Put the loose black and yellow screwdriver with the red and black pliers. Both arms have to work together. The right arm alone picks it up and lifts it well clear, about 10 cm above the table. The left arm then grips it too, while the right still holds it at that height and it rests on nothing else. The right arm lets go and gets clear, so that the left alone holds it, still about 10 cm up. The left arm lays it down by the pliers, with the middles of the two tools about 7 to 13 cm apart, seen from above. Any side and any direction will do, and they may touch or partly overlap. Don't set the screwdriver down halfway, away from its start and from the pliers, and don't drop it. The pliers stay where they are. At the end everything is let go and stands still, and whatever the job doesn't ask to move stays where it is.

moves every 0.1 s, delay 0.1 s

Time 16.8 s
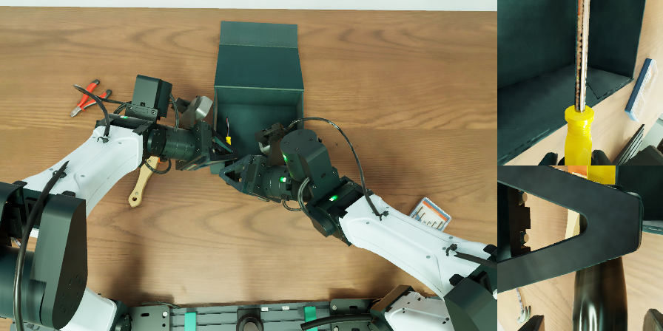C571 R497667302418552524554584501040 L500669313582557503557418502015

L502496499
R505497499 L502497499
R510494497 L502497499
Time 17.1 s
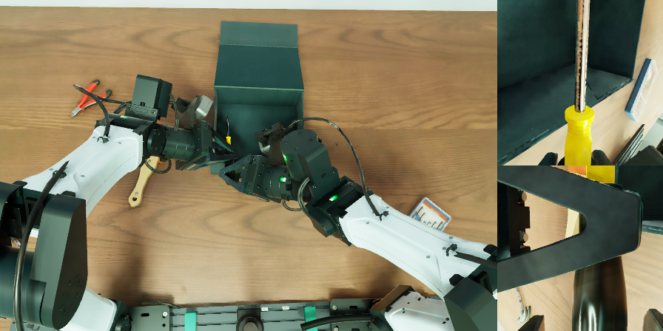C571 R497667302418552524554584501040 L501669313582556503556417502015

R521486493 L501498499
R531477491 L501498499
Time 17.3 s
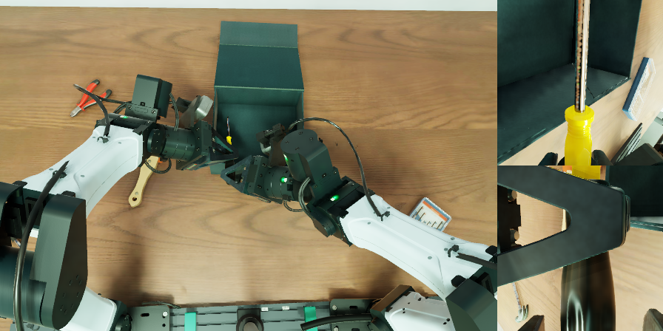C571 R499667302419553523555584499040 L501669313583556503556417502015

R529478490502498501500
R529481486502497501519
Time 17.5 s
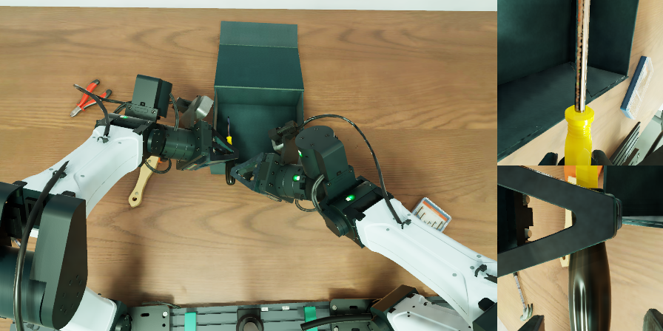C571 R504662302419553525554584499040 L501669313583555502555417502015

R531484483501496501520
R533482484502496501510
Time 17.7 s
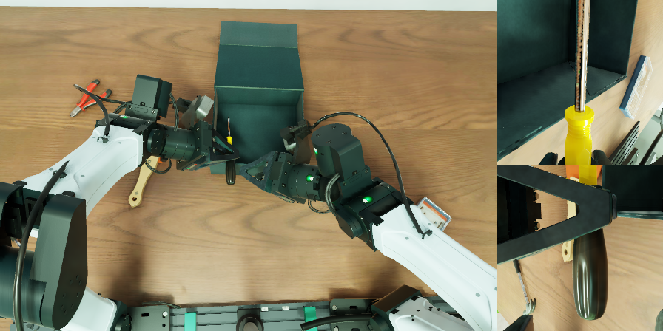C571 R509659300419553525555584498054 L501668313584555502555416502015

R533480483502496501522 L490500506500500504490
R532479484502495502522 L481501512499501509490
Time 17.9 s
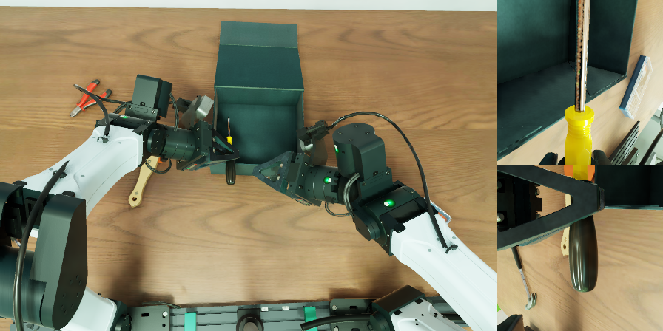C571 R516656298420554525555583496063 L501668313583555502555417503015

R523478489505495503530 L470502521501502514490
R513478493507494503521 L461509528504503518490
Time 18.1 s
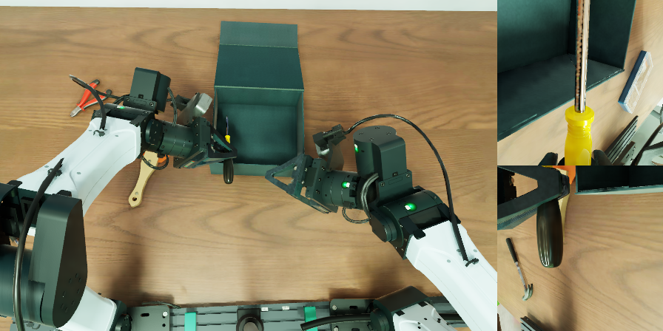C571 R522655296420555524556583494083 L499666314582558499558419505015

R507484493505494503510 L464513524505504517490
R503489495504496502500 L463514524505505519490
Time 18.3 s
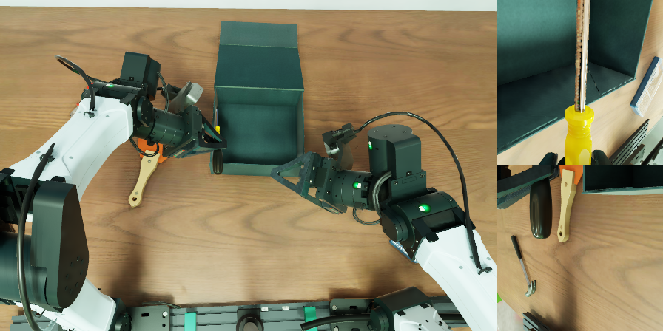C571 R524652295419554524555583496097 L494665318577564498564423505015

R500492497504496502500 L460514523503505521490
R499493497503497502500 L462514521503504519490
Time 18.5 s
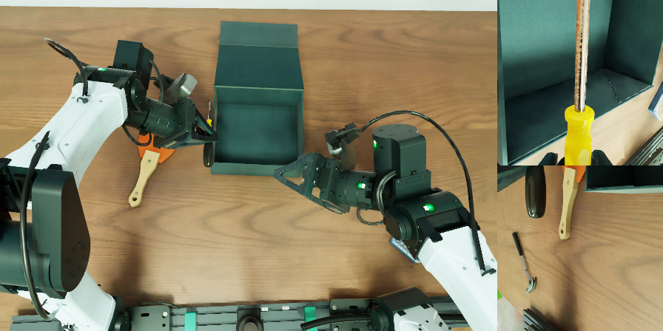C571 R525651295419554524555584498097 L489665321572569497570428503015

R500494497502498502500 L459515522503504520490
R500494497 L457516521501505521490
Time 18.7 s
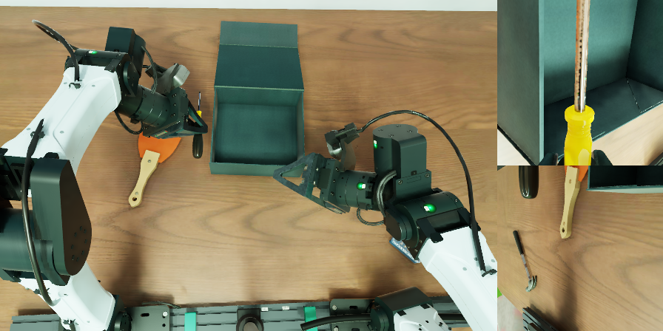C571 R524651295419553524555584499097 L484665325566575498575434501015

R500494498 L460516520501504519490
R500496498 L458517520501504520490
